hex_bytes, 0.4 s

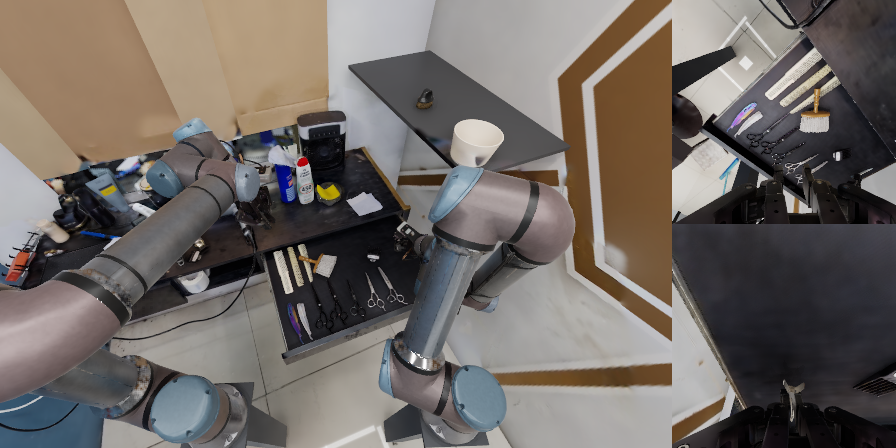R 259 931 648, -19 77 61, -96 -1 -29, 6. L -196 650 527, 47 86 -19, 37 0 93, 22. Camera 921, 0 78 63, 100 0 0

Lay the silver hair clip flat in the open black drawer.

7FB8047FE800800800FF4800800800800800800C09
